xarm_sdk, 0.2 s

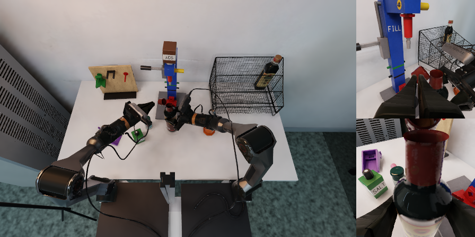R 333 19 140, 39 80 -46, 90 -44 0, 62. L 322 101 253, 70 -69 -16, -70 -71 -1, 0. Camera -110 0 965, 46 -2 -89, 0 -100 2
right.set_servo_cartesian([333.1, 19.5, 140.5, -179.7, -62.6, 63.6])
right.set_gripper_position(526)
left.set_servo_cartesian([322.0, 101.3, 252.9, -174.7, -81.0, -49.9])
left.set_gripper_position(0)

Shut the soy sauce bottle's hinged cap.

right.set_servo_cartesian([327.2, 28.8, 174.2, -183.1, -68.1, 66.0])
right.set_gripper_position(407)
left.set_servo_cartesian([320.7, 101.2, 247.0, -176.1, -79.9, -48.3])
